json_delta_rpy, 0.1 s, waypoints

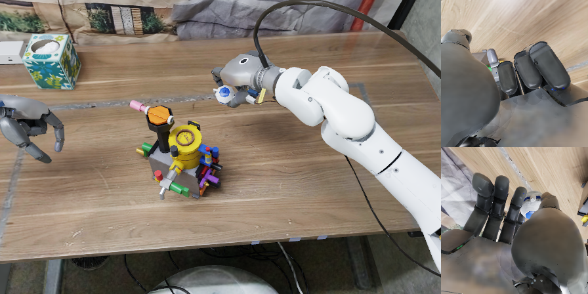R 599 -64 217, 8 51 -85, 91 32 28, 39, tips -71 139 237, -71 192 235, -92 134 186, -105 129 163, -107 127 139. L 460 322 210, -46 -13 -88, 88 -18 -43, 30, tips -72 140 219, -70 182 220, -36 153 135, -15 153 131, 1 157 123. Camera 23 -17 876, 55 -3 -84, -5 -100 0

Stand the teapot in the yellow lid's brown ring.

{"right": {"position": {"x": -27.4, "y": 51.5, "z": 30.0}, "rotation": {"roll": 5.8, "pitch": 6.6, "yaw": -7.0}, "grip": 0.00, "index": {"index_x": -0.1, "index_y": -0.2, "index_z": -0.1}, "ring": {"ring_x": 0.1, "ring_y": 0.0, "ring_z": -0.1}}, "left": {"position": {"x": -0.8, "y": 0.0, "z": 0.1}, "rotation": {"roll": 0.0, "pitch": 0.0, "yaw": -0.3}, "grip": 0.34, "thumb": {"thumb_x": 0.1, "thumb_y": 0.3, "thumb_z": -0.1}, "index": {"index_x": 0.1, "index_y": -0.3, "index_z": -0.1}, "middle": {"middle_x": 0.0, "middle_y": 0.1, "middle_z": -0.1}, "little": {"little_x": 0.0, "little_y": -0.1, "little_z": 0.1}}}
